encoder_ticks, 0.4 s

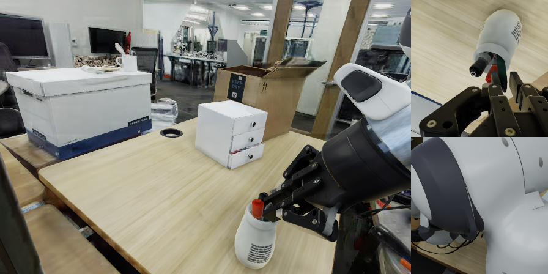R joints 2 0 49 -148 -67 147 91, 345 324 136, 54 -12 -83, -25 92 -30, 18. Camera 323 600 345, 44 -81 -39, -85 -51 10
2075,2050,2605,361,1287,3718,3086,18

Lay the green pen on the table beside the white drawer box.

2076,2033,2606,358,1312,3723,3067,0
